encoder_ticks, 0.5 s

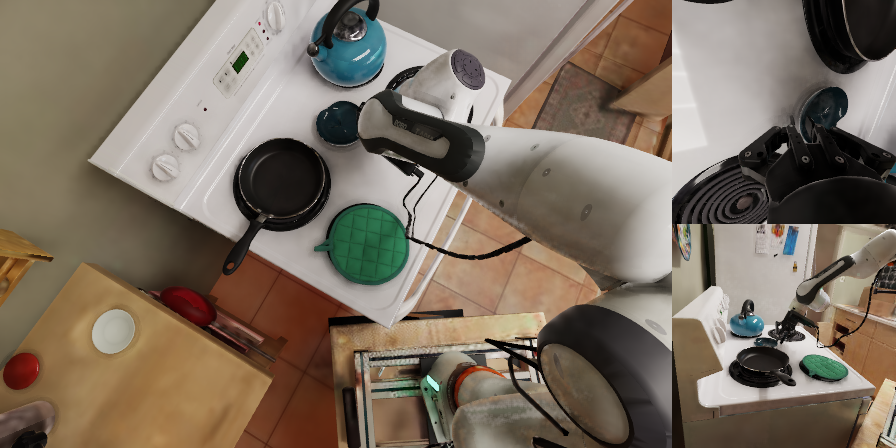R joints 2 15 13 -121 29 151 21, 616 194 31, 21 36 -91, 49 77 41, 25. Camera 225 300 749, 22 -2 -97, -6 -100 1
2075,2223,2190,675,2376,3769,2292,25

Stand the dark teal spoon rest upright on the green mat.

2082,2243,2190,687,2375,3790,2294,25
